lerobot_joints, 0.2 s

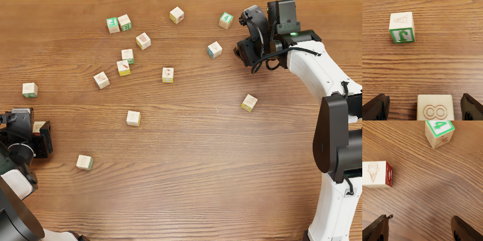R joints 8 127 95 -27 -14 -18, 536 -134 67, 49 31 -82, 51 -86 -1, 55. L joints 40 96 25 29 29 28, 323 413 36, 82 5 -57, 2 -100 -5, 59. Camera 33 48 892, 33 -1 -94, 0 -100 1
{"right_j1.pos": 7.7, "right_j2.pos": 126.7, "right_j3.pos": 95.4, "right_j4.pos": -26.8, "right_j5.pos": -13.6, "right_j6.pos": -18.1, "right_grip.pos": 56, "left_j1.pos": 40.3, "left_j2.pos": 95.7, "left_j3.pos": 25.4, "left_j4.pos": 28.8, "left_j5.pos": 29.1, "left_j6.pos": 27.5, "left_grip.pos": 60}

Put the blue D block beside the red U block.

{"right_j1.pos": 12.2, "right_j2.pos": 130.5, "right_j3.pos": 105.4, "right_j4.pos": -36.1, "right_j5.pos": -10.1, "right_j6.pos": -16.8, "right_grip.pos": 55, "left_j1.pos": 41.9, "left_j2.pos": 100.0, "left_j3.pos": 21.0, "left_j4.pos": 40.8, "left_j5.pos": 34.3, "left_j6.pos": 24.1, "left_grip.pos": 61}
